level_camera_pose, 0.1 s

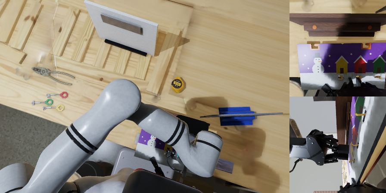R 31 768 -75, -47 -1 88, -1 100 1, 5. L 115 736 -64, -5 99 -13, 96 1 -28, 16. Camera 794, 0 97 22, 100 0 0
R508692231453499588499600501005 L529684234495599487596501472016

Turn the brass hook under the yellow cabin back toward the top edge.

R508692231453498588499600501000 L527684235495599487596501472016
